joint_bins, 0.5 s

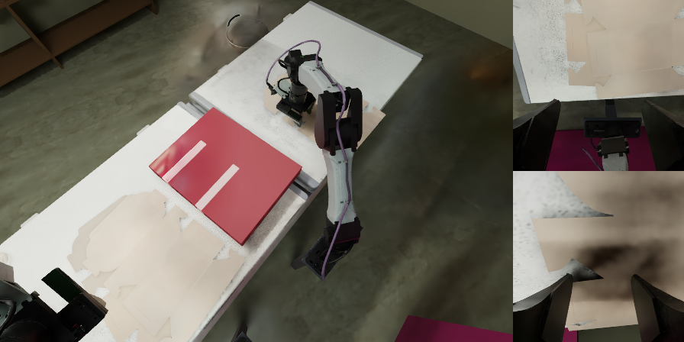R joints -34 138 119 -65 4 -40, 363 -521 22, 4 -12 -99, 10 -99 12, 63. L joints 10 84 110 -88 5 10, 270 270 303, 47 0 -88, -2 -100 -1, 87. Camera 90 18 777, 29 -31 -91, -72 -69 0

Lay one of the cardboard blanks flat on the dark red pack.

128 129 120 138 128 128 187 128 128 128 128 128 128 255
